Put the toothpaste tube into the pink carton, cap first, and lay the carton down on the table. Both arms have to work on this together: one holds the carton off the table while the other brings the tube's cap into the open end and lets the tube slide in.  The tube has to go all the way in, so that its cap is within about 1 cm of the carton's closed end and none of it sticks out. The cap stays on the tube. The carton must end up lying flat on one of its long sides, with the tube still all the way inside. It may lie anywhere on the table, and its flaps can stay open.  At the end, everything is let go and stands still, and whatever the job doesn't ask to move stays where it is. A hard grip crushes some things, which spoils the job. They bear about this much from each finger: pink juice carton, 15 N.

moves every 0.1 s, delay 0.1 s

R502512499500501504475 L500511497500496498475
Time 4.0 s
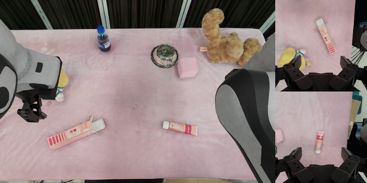C568 R565635294502600497500497400085e561550177 L439634298498600500497500400085e437551180

R503525499501502508475 L499523494501493496475
R505539498502504513478 L499536490501489493478
R506550497502504516488 L499546488502486491488
R506553497501503516500 L499548487502485491500
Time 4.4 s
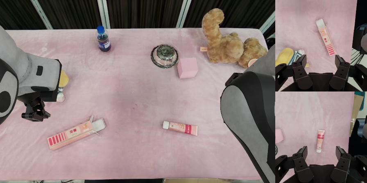C568 R567640294495600498497498400061e562550177 L439639297501600500502500400061e437551180

R505554497501503516500 L499548486503485491500
R504554498502503517500 L499548486503484491500
R504551499502503516500 L500545486504485491500
R503552499502503516500 L500546486503485491500
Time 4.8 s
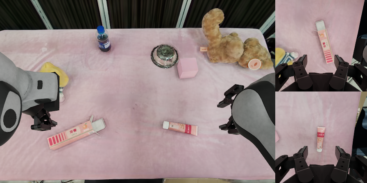C568 R569654293479598501493499400060e566548182 L438653294509600502516500401060e437551180

R502553499502503516500 L500547486503485491500
R501552499501503515500 L500545487503485491500
R501553499501503513500 L501547489502486492500
R500553500500503512500 L501547490502487493500
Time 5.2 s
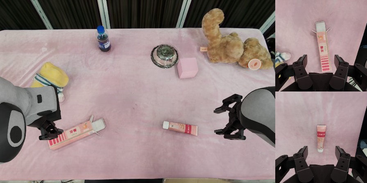C568 R570668292463593505489501401060e570546191 L439665290518598506529501404060e439551181

R500551500500502510500 L498546492502489495500e635510553
R501541500500501507500 L495539494502492498500e622515548
R499536501499500503500 L496540494502494499500e593512548
R497530503 L498540493501496499500e561506546
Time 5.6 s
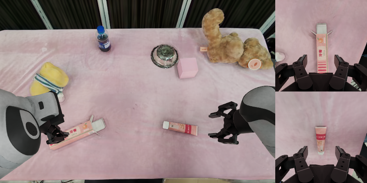C568 R569679291453588507485500401060e574544203 L440672289522597509538500407060e456550188

R495526505 L499535494e530500540
R495523504500499500500 L501527495e505494533
R497521503 L502520499
R499519503 L502516500
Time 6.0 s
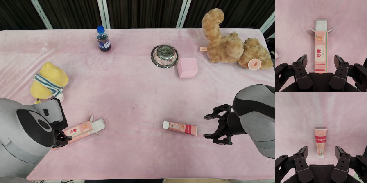C568 R567686292451587507485500401060e573543213 L440682288522597510541500409060e470551199

R500517502 L501515501
R500516503 L501514501
R499516502 L501513502501500499500
R500515502 L501512502
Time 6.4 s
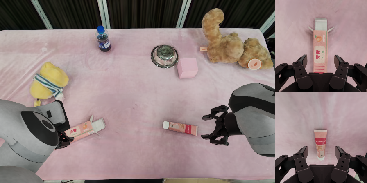C568 R566689292451587508484500401060e572543218 L440686288522597510541500409060e468549203

R501512501 L500509502e497497517
R502510501 L500506502e500498513
R503508502 L499504503
R503507502 L499502503
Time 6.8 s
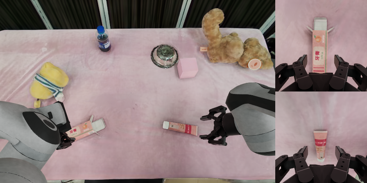C568 R565691292451587507485499401060e571543221 L441688288523597510542500409060e466548207

R503506501 L499502502
R502506501 L499502502
R502505500 L499502501
R501504500 L499502501
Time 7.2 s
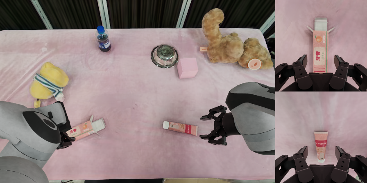C568 R565691292451587507485500401060e571544222 L441688288523597511542500409060e466548207

R501503500
R500501501
hold
hold
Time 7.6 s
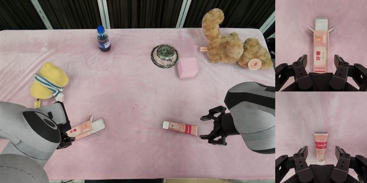C568 R566693292452587507486500401060e571544224 L440689288523597511541500409060e466548208

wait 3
R493509501 L504511501
R487517502 L507520502
R485523501 L511526502
R490521500 L510522502
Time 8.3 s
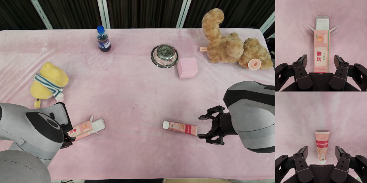C568 R563694293450586509484501401060e570544226 L441691289522597512542502409060e464547212

R492521501 L510521503498501498500
R494518502 L508518504
R494517503 L507517504
R494515502 L506516503
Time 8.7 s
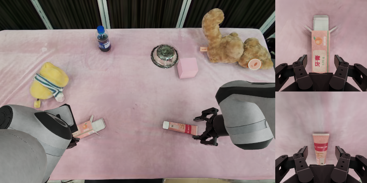C568 R560699293451587508484500401060e566546234 L443697289522597511541501409060e456545222

R495514502 L506514502
R495512502 L505513502
R495511502 L505512502
R494511502 L505512503
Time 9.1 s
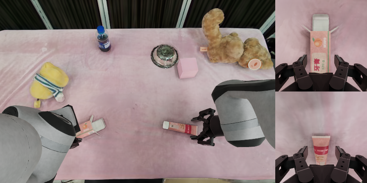C568 R559703293451587508485500401060e563547239 L444700289522597511541501409060e449544230

R495509501 L504509502
R496507501 L503506502
R497504501 L502504502
R497502501 L501502502
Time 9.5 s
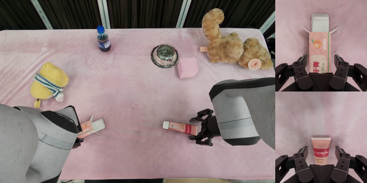C568 R558705294452587507485500401060e562548241 L445703289523597510541500409060e444545235

R497501501
R497501500
R498501500
hold
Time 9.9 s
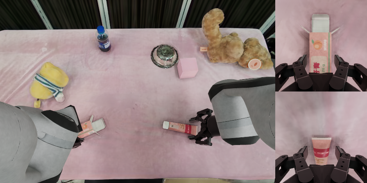C568 R558705294452587507485500401060e561548242 L445703290523597510541500409060e443545236

hold
hold
hold
hold
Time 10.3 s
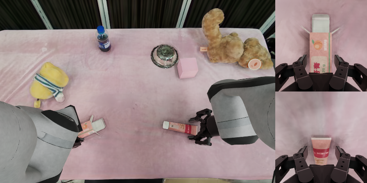C568 R558705294452588507486500401060e561548242 L445703290523597511541500409060e442545236

hold
hold
hold
hold
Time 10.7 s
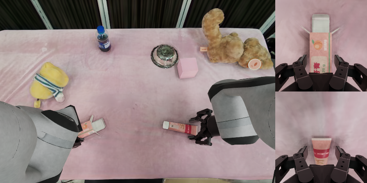C568 R558705294452587507485500401060e561548242 L445703290523597511541500409060e442545237

hold
R498499500500500501460 L500500500500500500491
R499499500500500501460 L500500500500500500491
R499500500500500501460 L500500500500500500493
R500500500500500501460
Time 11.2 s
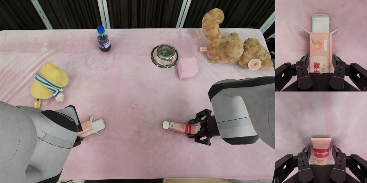C568 R558705294451587507485500401041e561548242 L445703290523597511541500409051e442545237

R500500500500500501463
R500500500500500500465
R500500500500500500465
R500500500500500500465
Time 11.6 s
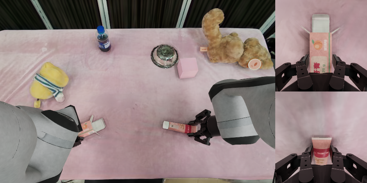C568 R558705294451587507485499401035e561548243 L445703290523597511541500409051e442545237

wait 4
L500500500500500500491
L500500500500500500491
L500500500500500500494
hold
hold
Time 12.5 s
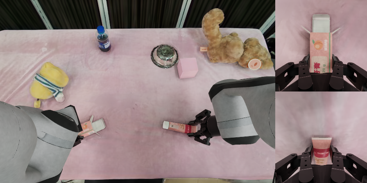C568 R558705294451587507485499401035e561548243 L445703290523597511541500409042e442545237

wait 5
R500487501 L501490500
R499474501 L501481500500500499500
R492454502500499496490 L512469503502503492500
R484436504501498492490 L521460505504505487500
R476431504502498489490 L523461504505507486500
R471432503504498488490 L523465501505508486500
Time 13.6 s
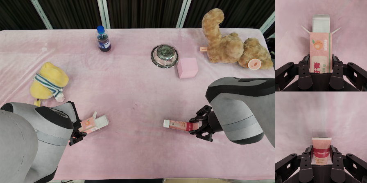C568 R558699295454589502489496401035e564546235 L449698292532594512540498408042e449544229

R472440501505499488490 L522472498504508487500
R477446500505499487490 L523477497504508486500
R480450500505499486490 L525479497504508485500
R481453500504499486490 L526480499504507485500
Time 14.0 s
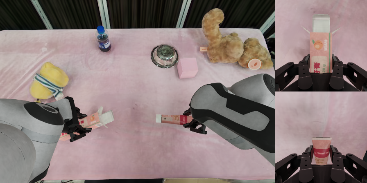C568 R547680298465594500494498400035e569543211 L456689295547587514532498405042e455544220

R481453501503498486490 L528479501504507484500
R481452502503498485490 L529479502504507484500
R482452505503498485490 L529479503504507484500
R481451508503498485490 L529480503504508483500
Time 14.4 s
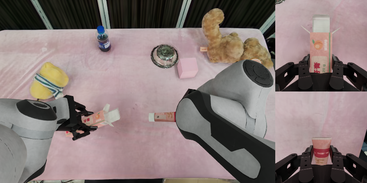C568 R540668298477597500499500400035e567544199 L463684297561578515525499403042e454544219

R481451509503498485490 L530480503504508483500
R482453509503498484490 L530481503503508482500
R482453510503498484490 L526484502502506484500
R481453511503498483490 L523487501501505487500
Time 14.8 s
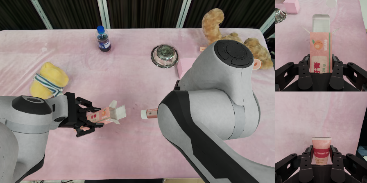C568 R533657299488599499504499400035e565544194 L470680298571569514519501402042e452544221

R481453511503498483490 L519489500501505488500
R480454512503498483490 L515492498500504491500
R478455513503498483490 L510494497500502494500
R477457515503498483490 L507495496499501496500
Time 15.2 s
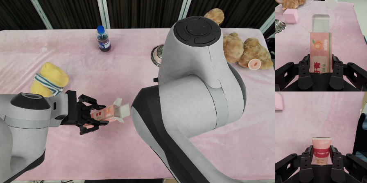C568 R526645300502600499510499400035e563545193 L474677300578561513515501401042e449544224

R471473515503498483490 L506496495499501497500
R467486515503498485490 L505496495499501497500
R473496514503500488490 L505496495499501497500
R481508512503501492490 L504497495
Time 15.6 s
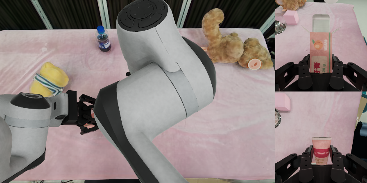C568 R516636301518598500515497401035e559544197 L475676300580559512514501401042e448544225

R490513511503502494490 L502498496
R496514509504502496490 L501499497
R497512510505502497490 L500500497
R496509510506502498490 L499500497
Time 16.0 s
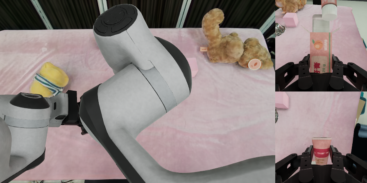C568 R512641301522597497516494401035e557543204 L476676300581558512514501401042e448544225

R497508510507502498490 L499501497
R497507509507502498490 L499500498
R498507509507502498490
R498507508507501499490
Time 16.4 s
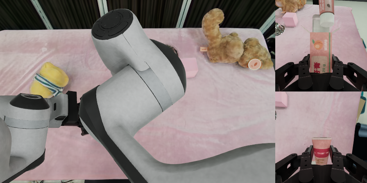C568 R511644302522597497515493401035e556543206 L476676299581558512514500401042e448544225

R499507508507501499490
R500504508507501499490
R500501508507502498490
R500499508507502498490
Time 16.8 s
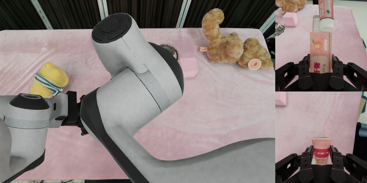C568 R510647302522597496515493401035e556543208 L476676299581558512514501401042e448544225

R500498508508501498490
R501497508508501499490
R501497509507501499490
R501498506506501499490
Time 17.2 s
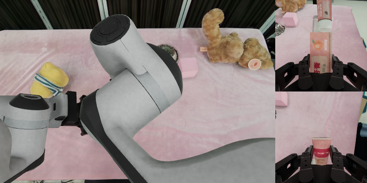C568 R510647302523597498515495401035e555543208 L476676299581558512514501401042e448544224

R502498503504501499490
R502498501
R502498499
R502498499
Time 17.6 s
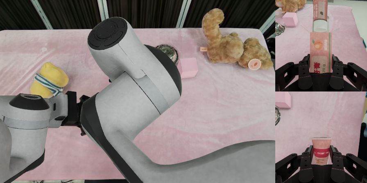C568 R510647304524597501514498401035e555543208 L476676299581558512514501401042e448544224

R502498499
hold
hold
hold
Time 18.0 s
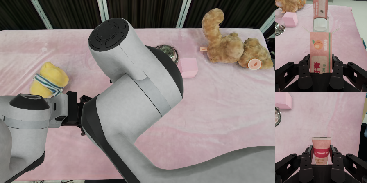C568 R510646304524597502514499401035e556543206 L476676299581558512514501401042e448544224

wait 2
R495504499
R490508498499499499490
R486511498
R483514499
R475522499
